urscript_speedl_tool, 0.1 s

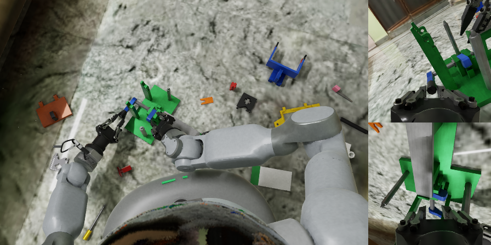R -107 1146 304, -39 73 56, -52 33 -79, 31. L -230 1192 326, 44 36 82, 69 46 -56, 20. Camera 1261, 0 97 24, 100 0 0

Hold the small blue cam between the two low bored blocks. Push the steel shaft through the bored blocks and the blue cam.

speedl(in_tool([0.000, 0.000, 0.000, 0.00, 0.00, 0.00]), a=5) # right
rq_move(173) # right
speedl(in_tool([-0.026, 0.012, 0.005, 0.15, -0.05, -0.03]), a=5) # left
rq_move(255) # left
